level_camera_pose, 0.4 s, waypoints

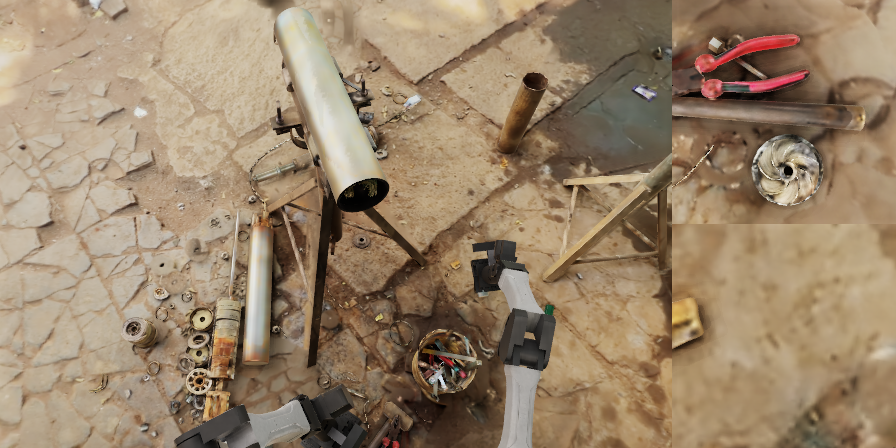R 483 1368 473, -4 94 33, 99 0 12, 38. L -6 1247 49, 41 87 -29, -58 0 -81, 74. Camera 1387, 1 89 46, 100 -1 0
R621842368496594533599500512038 L499812262541587471442500419074

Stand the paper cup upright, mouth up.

R621836368496595532599500512036 L498812262541587471442500419074
